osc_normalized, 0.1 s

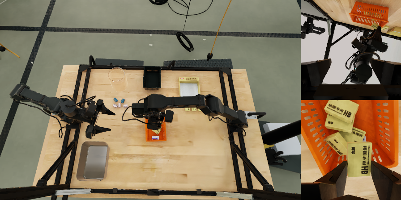R 13 2 81, 12 -3 -99, 17 99 -1, 27. L -57 211 200, -15 -97 -21, 96 -10 -25, 80. Camera -295 25 1009, 40 0 -92, 2 -100 0

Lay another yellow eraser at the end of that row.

[0.000, -0.001, 0.031, 0.015, 0.000, 0.000, 1.00, 0.000, 0.000, 0.000, 0.000, 0.000, 0.000, -1.00]
